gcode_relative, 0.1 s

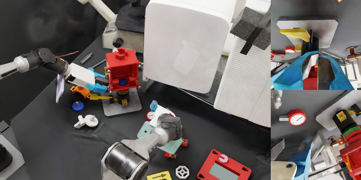R 487 -158 85, 54 48 -68, -29 87 39, 41. L 462 71 85, 48 -53 -69, 73 68 -2, 4. Camera -191 -482 1119, 53 34 -78, 54 -84 0

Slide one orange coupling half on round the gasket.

T1 G91 G1 X0.0 Y0.0 Z0.0 A0.0 B0.0 C0.0 S42.1
T2 G91 G1 X0.0 Y0.0 Z0.0 A0.0 B0.0 C0.0 S0.0
